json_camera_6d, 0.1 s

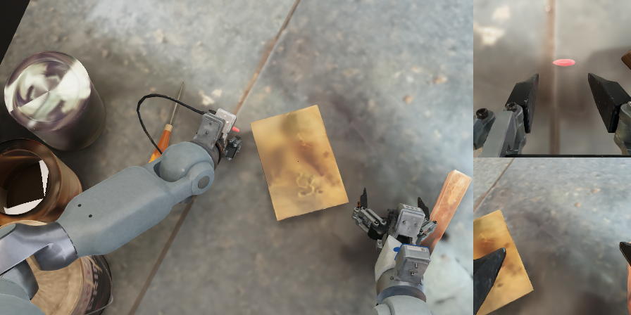R 291 67 1110, 14 -64 76, 98 18 -3, 101. L -20 -56 1341, 24 -26 94, 90 41 -11, 46. Camera 1329, 0 -25 -97
{"right": {"position": [0.291, 0.067, 1.110], "rotation": [0.113, -0.749, -0.652, 0.984, 0.176, -0.031], "gripper": 0.101}, "left": {"position": [-0.020, -0.056, 1.341], "rotation": [0.359, -0.871, -0.335, 0.903, 0.415, -0.113], "gripper": 0.046}}

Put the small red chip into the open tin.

{"right": {"position": [0.291, 0.067, 1.110], "rotation": [0.113, -0.749, -0.652, 0.984, 0.176, -0.031], "gripper": 0.101}, "left": {"position": [-0.018, -0.059, 1.348], "rotation": [0.366, -0.868, -0.336, 0.901, 0.421, -0.107], "gripper": 0.046}}
